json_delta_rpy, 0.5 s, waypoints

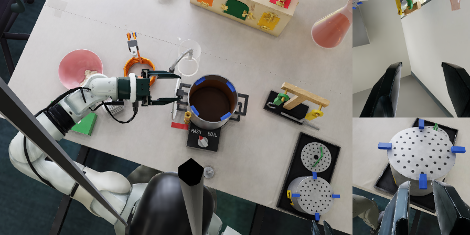R 122 -360 100, 78 32 -53, 38 -92 1, 21. L 276 103 255, 43 -87 -23, 90 40 19, 43. Camera 87 24 936, 18 7 -98, 38 -92 0

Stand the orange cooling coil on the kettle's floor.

{"right": {"position": {"x": -5.6, "y": -4.5, "z": 5.5}, "rotation": {"roll": -0.2, "pitch": -0.5, "yaw": -0.4}, "grip": 0.27}, "left": {"position": {"x": 58.5, "y": 39.7, "z": -28.8}, "rotation": {"roll": 0.6, "pitch": 14.1, "yaw": 33.0}, "grip": 0.53}}
